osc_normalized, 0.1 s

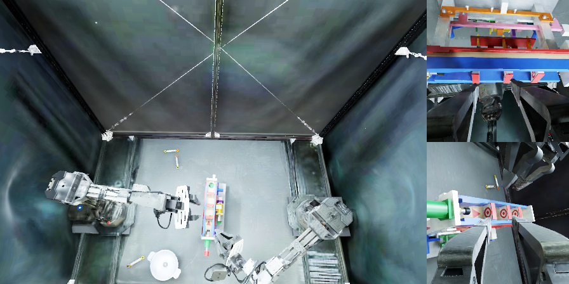R -116 -16 274, 69 62 -36, 56 -15 82, 22. L -24 55 256, 8 -49 -87, 100 4 7, 35. Camera -219 19 1244, 45 -2 -89, 1 -100 2

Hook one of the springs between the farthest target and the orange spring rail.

[0.000, 0.000, 0.000, 0.000, 0.000, 0.000, 0.32, 0.049, 0.017, -0.006, 0.011, 0.009, 0.048, -0.10]
